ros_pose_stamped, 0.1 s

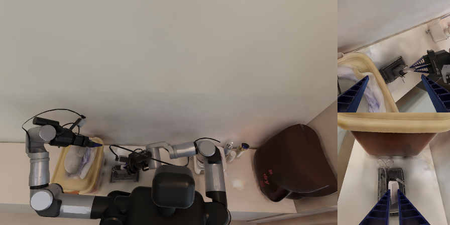R 247 265 167, 0 71 -70, 100 6 6, 15. L 317 409 326, 30 -52 -80, -38 -84 40, 103. Camera -88 -20 1283, 55 4 -84, 6 -100 0
right_pose: {position: {x: 0.2471, y: 0.2652, z: 0.1675}, orientation: {x: -0.626, y: -0.678, z: -0.283, w: 0.262}}
right_gripper: {position: 0.0152}
left_pose: {position: {x: 0.3166, y: 0.4091, z: 0.3261}, orientation: {x: 0.937, y: -0.148, z: 0.199, w: 0.244}}
left_gripper: {position: 0.1034}

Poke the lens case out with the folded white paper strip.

right_pose: {position: {x: 0.2460, y: 0.2652, z: 0.1635}, orientation: {x: -0.626, y: -0.678, z: -0.282, w: 0.264}}
right_gripper: {position: 0.0004}
left_pose: {position: {x: 0.3167, y: 0.4092, z: 0.3261}, orientation: {x: 0.937, y: -0.148, z: 0.199, w: 0.244}}
